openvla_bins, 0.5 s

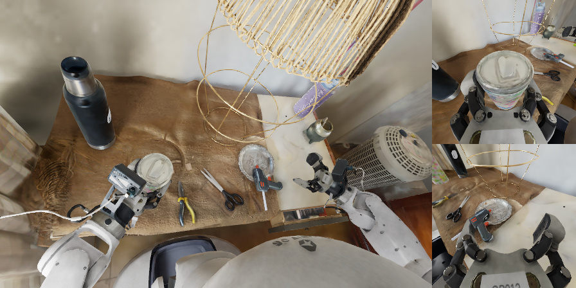R 295 75 755, -78 -58 24, 60 -60 52, 125. L -156 71 555, 46 -65 60, 83 56 -2, 88. Camera 701, 29 -44 -85

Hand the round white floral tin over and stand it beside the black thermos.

175 107 158 121 140 146 254 91 115 127 137 115 104 94
